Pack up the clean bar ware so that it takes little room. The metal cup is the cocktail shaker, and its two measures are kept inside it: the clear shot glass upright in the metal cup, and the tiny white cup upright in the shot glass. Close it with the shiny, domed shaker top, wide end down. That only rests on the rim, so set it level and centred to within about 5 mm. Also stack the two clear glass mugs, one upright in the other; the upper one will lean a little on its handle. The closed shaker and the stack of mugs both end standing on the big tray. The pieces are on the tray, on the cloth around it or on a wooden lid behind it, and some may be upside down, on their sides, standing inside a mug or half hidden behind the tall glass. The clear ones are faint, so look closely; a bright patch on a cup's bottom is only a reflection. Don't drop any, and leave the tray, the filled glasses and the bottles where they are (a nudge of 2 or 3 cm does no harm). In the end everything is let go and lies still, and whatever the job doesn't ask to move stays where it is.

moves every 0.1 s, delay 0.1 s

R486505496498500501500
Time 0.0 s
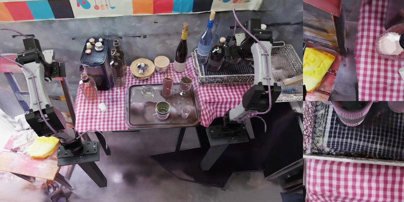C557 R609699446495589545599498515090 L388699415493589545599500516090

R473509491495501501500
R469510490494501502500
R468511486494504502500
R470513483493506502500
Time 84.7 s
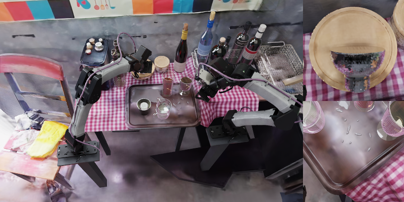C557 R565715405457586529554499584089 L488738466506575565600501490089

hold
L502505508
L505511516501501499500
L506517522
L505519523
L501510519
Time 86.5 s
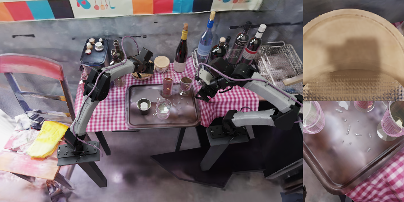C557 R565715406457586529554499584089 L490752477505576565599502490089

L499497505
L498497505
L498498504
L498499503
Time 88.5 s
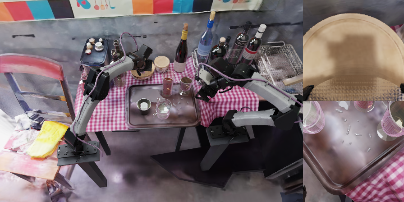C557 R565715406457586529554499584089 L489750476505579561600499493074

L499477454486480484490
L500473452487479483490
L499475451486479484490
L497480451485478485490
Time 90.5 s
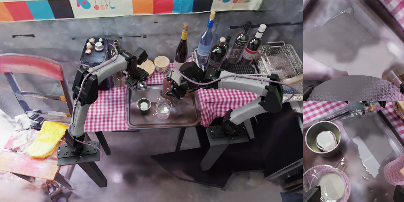C557 R525721411434570528539501592063 L488743434521597509566479572074

R453491506506496514500 L491484472485484493490
R456489505506496514500 L491485474486485493490
R459489504506497513500 L492484475487486494490
R463487504506497513500 L493484476488487494490
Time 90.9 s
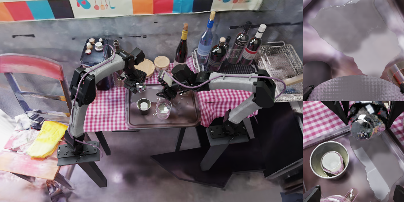C557 R513723412428564527536501593063 L487741429526597501555485582074

R466487504506497513500 L494485477488489495490
R470487504506497511500 L494486479489490496490
R474487503505498510500 L494487481491491497490
R479487501505498508500 L494487483493493497490
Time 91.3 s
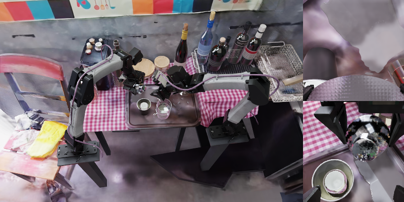C557 R506723413423558528534501594063 L487740426530595495547490588074

R484487501504498507500 L493486482492493497490
R488486502504499506500 L493485481491492497490
R490487502503499506500 L492485480490491496490
R491489502503499505500 L492485478489490496490
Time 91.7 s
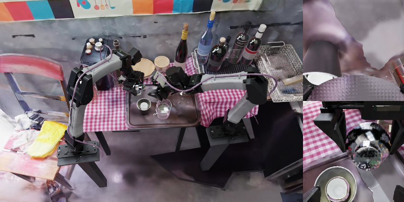C557 R503723413422556527533501594063 L487739424532594492543493590074

R491490501503499504500 L492485478489490496490
R493492501502499503500 L494486482491493497490
R494493500502499502500 L495488485493495498490
R496493501 L495489486495496499490
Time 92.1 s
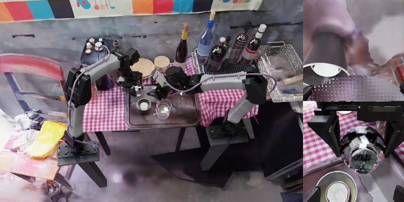C557 R502722413420554528533500594063 L486738422536593488536498593074

R497493501 L495490487496497499490
R498495501 L494490488496498499490
R499498500 L494490488497498499490
R500500500 L495490490497498500490
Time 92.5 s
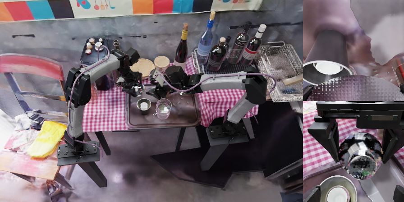C557 R501720413419552528532499595063 L486737421537592487535500594074

L497493493
L499498496
hold
hold
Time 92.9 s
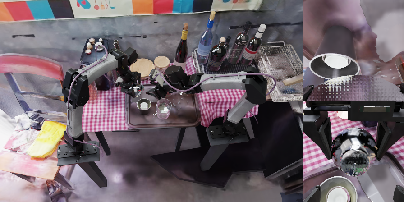C557 R501720413419552528532499595063 L484735418537592485533502594074

hold
R491502502500500501500
R482503504
R482502504
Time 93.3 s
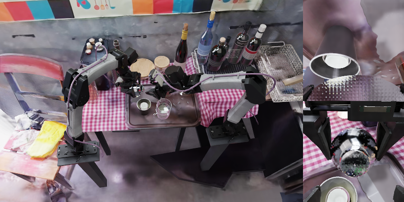C557 R500721414419552528532499595063 L484735418537592485533502595074

R484503505
R487503505
R486504505
R489504504
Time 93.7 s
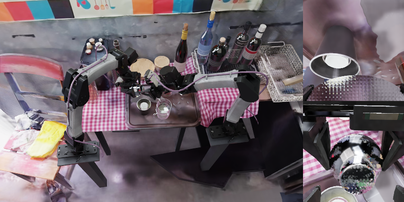C557 R494723415419552527532499595063 L484735418537592485533502595074

R491503504
R492501503
R492501503
R492502503
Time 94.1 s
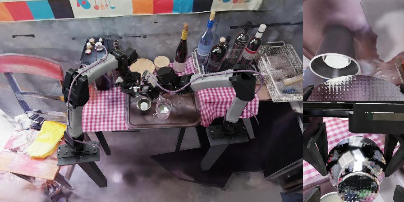C557 R492725416419552527532499595063 L484735418537592485533502595074

R493503503500501501500
R493503503
R496501502
R497499501
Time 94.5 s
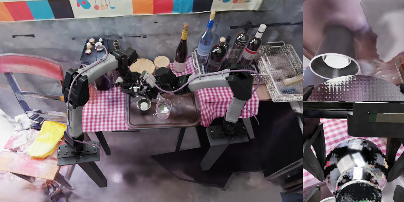C557 R490727417419552528532499595063 L484735418537592485533502595074

R499498501
R499498501
R499498501
hold
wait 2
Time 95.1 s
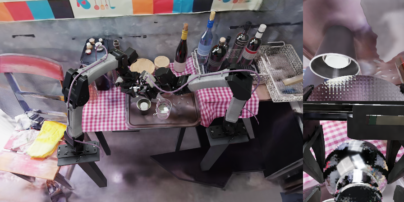C557 R489727417419552528532499595063 L484735418537592485533502595074

hold
hold
hold
R500501500499500499460
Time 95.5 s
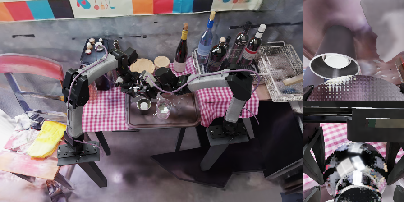C557 R489727417419551528532499595063 L484735418537592485533502595074

R500501500499500499460
R500501499499500499460
R500501499499500500460
R500501500499500500460
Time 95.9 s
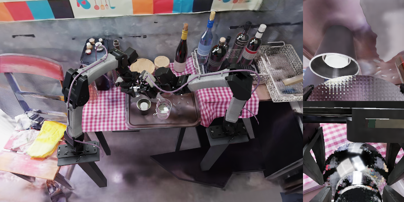C557 R489726417419551528532499595043 L484735418537592485533502594074

R500501499499500500460
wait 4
L500500501500500500516
L500500501500500500516
L500500501500500500515
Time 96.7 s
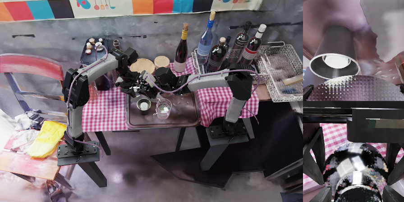C557 R489727417419552528533500594043 L485735419537592485533502594082

hold
L498501498
L498501498
L498501498
L499501498
R505496498500501498490 L495491500
R509495495498502496490 L491481502
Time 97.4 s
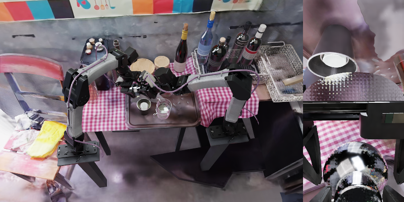C557 R489727417420552528533501594043 L485735419538592486533501594089

R509494495498502496490 L485468504500501500500
R507491497498502499490 L479461504
R506489500 L479468500500502501500
R504488502 L478479493503509503500
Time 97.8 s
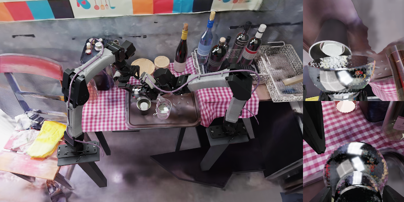C557 R491729415422557527533501594043 L482725422539591488532498595089

R504487502500502502490 L478489487506516504500
R504489500497506498490 L476493486511521505500
R503491498493509494490 L475493486514523504500
R503496495490512489490 L475493486516525504500
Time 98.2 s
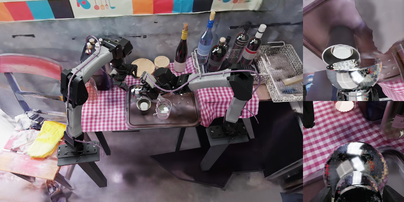C557 R491727415424558528536502593043 L477723420534593487544496590089

R505505493487514485490 L477494488517526503500
R510519492486515480490 L479496490518526503500
R514532492484516477490 L480498492518526503500
R518537490484517474490 L481497493518526503500
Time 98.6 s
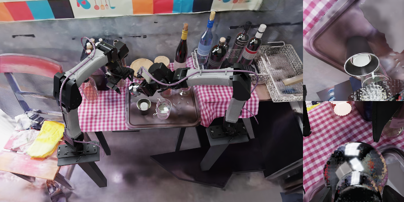C557 R489719413429563530544508589043 L471723415529595491561489578089

R520535489484518474490 L482496494519527503500
R519531488485518475490 L482495494519527503500
R520529488485518475490 L482495494519527503500
R521530488485518475490 L482495494519527503500
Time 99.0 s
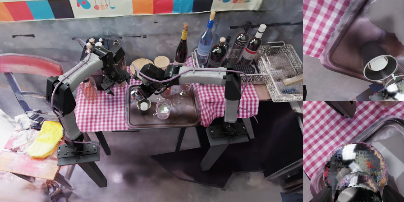C557 R490722409448581528560512579043 L465723412524597498580481557089

R522530487485518474490 L482495494519527504500
R524530485485519473490 L483495495520527504500
R525529482485519473490 L483494495520527504500
R528529480485519472490 L483494496520527503500
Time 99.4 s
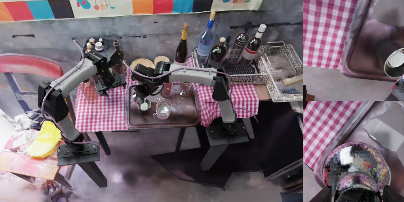C557 R490724406463590524572512568043 L459723408521598505591479537089

R531529478485519472490 L483493496520527503500
R530526483488513476490 L484494497520527503500
R528524488491508481490 L484494497520527503500
R525521492494504485490 L485495498520527504500
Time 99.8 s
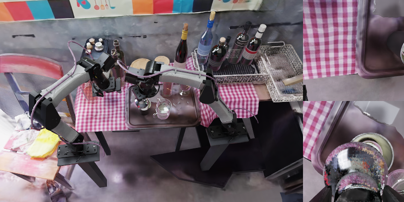C557 R493727401482597517584506553043 L454723404521597515597478507089

R518518494496502488490 L485495498520526504500
R514517496497502490490 L485495499521526504500
R512516496497501491490 L485495499521525504500
R510515497498500492490 L489495503517518503500
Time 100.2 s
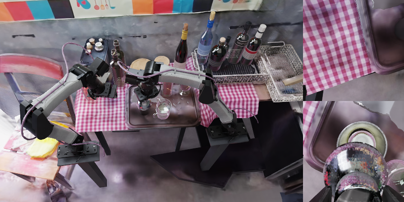C557 R496728400488598515586503551043 L449723401523595523596482479089

R507512498499500494490 L491496504516516503500
R504508499499500496490 L493497505515515503500
R503505499 L491498503515515503500
R502503500 L494496504512511502500
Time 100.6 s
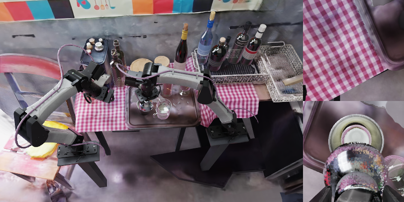C557 R497731400493599513586499551043 L446723399524593529592488462089

R501501500 L494495505513511502500
L494497504513511502500
L492498503514513503500
L494496503513511502500
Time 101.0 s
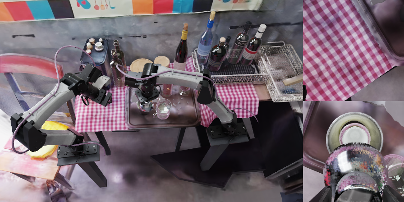C557 R498731400494599513586499551043 L444723398525591533587494451089

L497495506511508501500
L499496507508504500500
L500497507507502499500
L499497507506501499500
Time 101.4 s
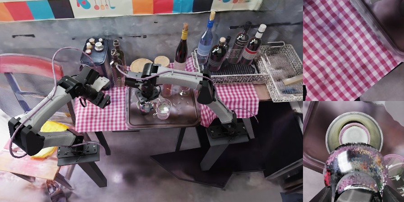C557 R498731400494599513586498551043 L443723397526590536583498445089

L499497507506501499500
L500496506505500499500
L501497504504500499500
L501498502
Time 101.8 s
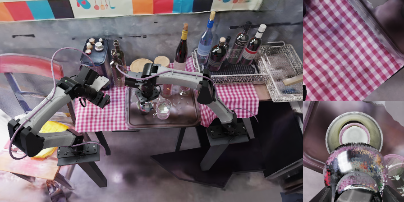C557 R498731400494599513586498551043 L443723398527588539583499444089

hold
hold
hold
hold
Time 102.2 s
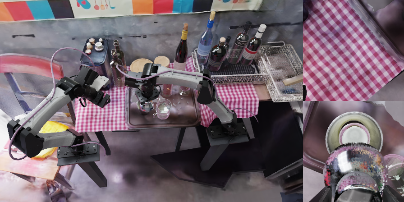C557 R498731400494599513586498551043 L443722399527587541583500444089

R496499506
R493499512501500501490
R490501517
R489503519502500501490
R493504517
R494506512
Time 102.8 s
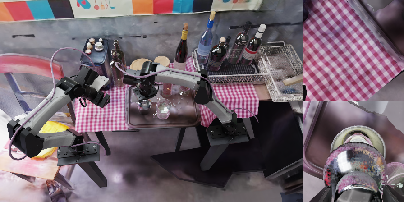C557 R495732403492599514587500549043 L443722399527587541583500444089

R495506509502498501490
R494507507502498501490
R495506507
R497504506
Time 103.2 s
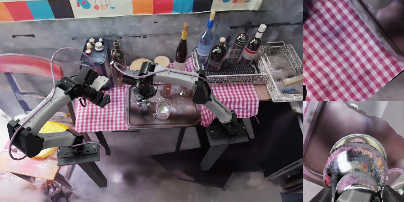C557 R494734405493599514587500550043 L443722399527587541583500444089

R500506505
R502507504501499499490
R501498505
R500498504
